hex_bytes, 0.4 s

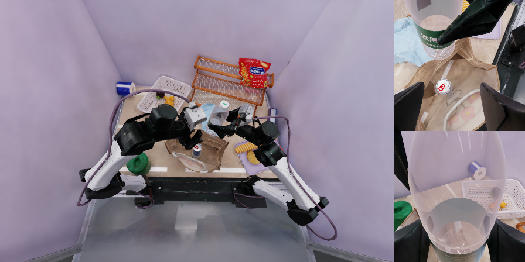R 102 543 332, -87 -13 47, 48 -2 88, 58. L 27 540 270, 81 45 38, 43 -1 -91, 65. Camera 967, 4 89 45, 100 -5 0

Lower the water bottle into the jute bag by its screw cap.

6A96217AC9697FA82F71D8008008007F68008073FA
